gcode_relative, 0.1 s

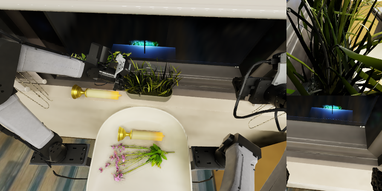R 190 -349 240, 84 1 -54, 1 -100 -1, 94. L 272 20 119, -8 -93 -36, -100 8 -1, 31. Camera -79 -23 573, 54 2 -84, 2 -100 -1

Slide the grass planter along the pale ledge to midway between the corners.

T2 G91 G1 X0.1 Y0.1 Z0.5 A0.0 B0.2 C-0.1 S0.0
